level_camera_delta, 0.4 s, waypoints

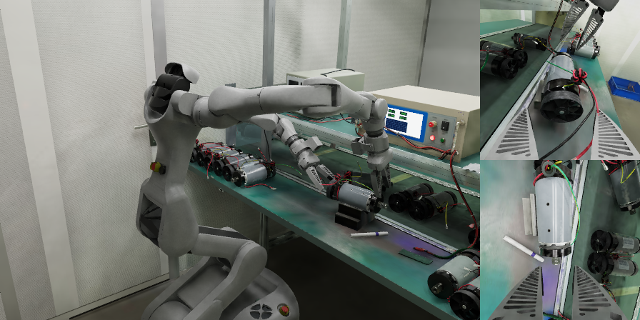R 529 638 1432, 28 95 16, 67 -31 68, 56. L 372 702 1609, 54 55 -64, -68 -16 -71, 119. Base. Camera 815, 0 34 94, 100 0 0

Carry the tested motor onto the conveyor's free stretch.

R498509499500500500501 L500500500500500500501 B500500500
